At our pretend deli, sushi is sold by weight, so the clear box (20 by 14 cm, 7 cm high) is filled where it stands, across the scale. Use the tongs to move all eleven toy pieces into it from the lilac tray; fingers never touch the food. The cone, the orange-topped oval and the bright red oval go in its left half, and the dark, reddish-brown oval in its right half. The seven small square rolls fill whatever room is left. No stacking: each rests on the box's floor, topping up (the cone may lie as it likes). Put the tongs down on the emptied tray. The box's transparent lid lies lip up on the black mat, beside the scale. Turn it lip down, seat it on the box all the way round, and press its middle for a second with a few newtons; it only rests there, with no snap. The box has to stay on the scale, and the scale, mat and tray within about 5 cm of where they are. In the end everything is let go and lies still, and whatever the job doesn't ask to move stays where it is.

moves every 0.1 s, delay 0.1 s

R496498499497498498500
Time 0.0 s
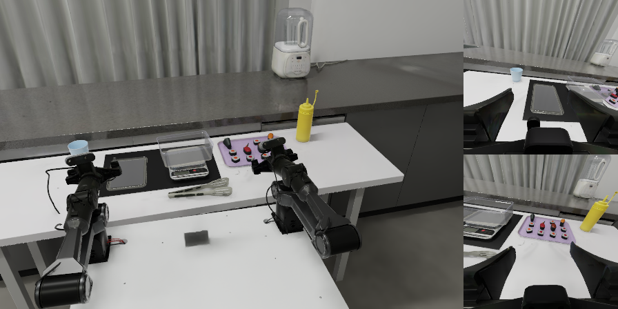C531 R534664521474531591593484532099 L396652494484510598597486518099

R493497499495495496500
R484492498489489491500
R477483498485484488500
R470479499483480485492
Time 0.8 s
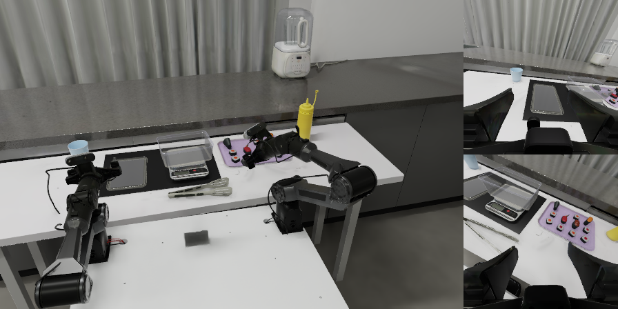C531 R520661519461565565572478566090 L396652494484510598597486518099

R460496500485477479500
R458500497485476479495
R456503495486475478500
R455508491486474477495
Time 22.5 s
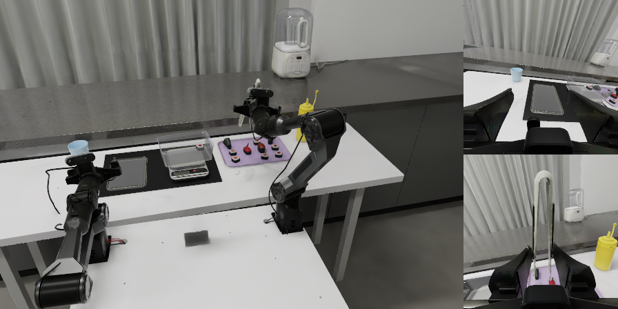C531 R523627559486501599598511514037 L396652494484510598597486518099

R540561511486512495500
R531567516482511494500
R520559516483508495500
R513546513487506496500
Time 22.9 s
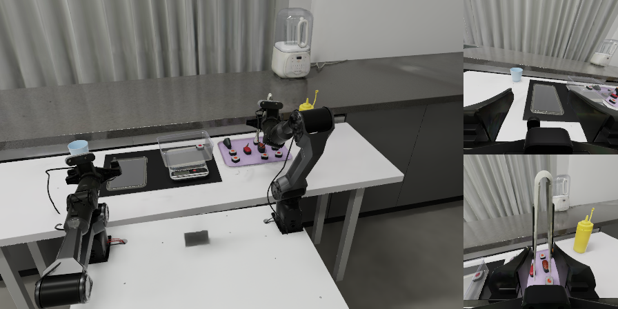C531 R536644561498516599600505501037 L396652494484510598597486518099

R508528508492505499500
R506516505496504500500
R506508503498504501500
R506506503499503501500
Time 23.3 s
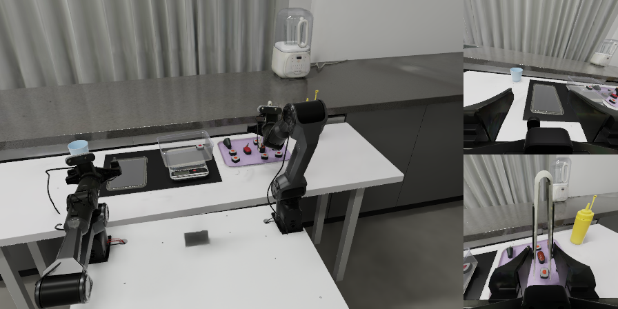C531 R537652563500524597600502499037 L396652494484510598597486518099

R506506503499503501500
R506506503499503501500
R504504502500503501500
R503501502
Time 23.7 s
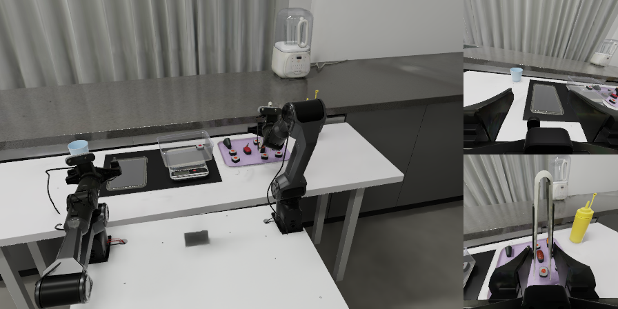C531 R537653563501526597600502499037 L396652494484510598597486518099

R503499501
hold
hold
hold
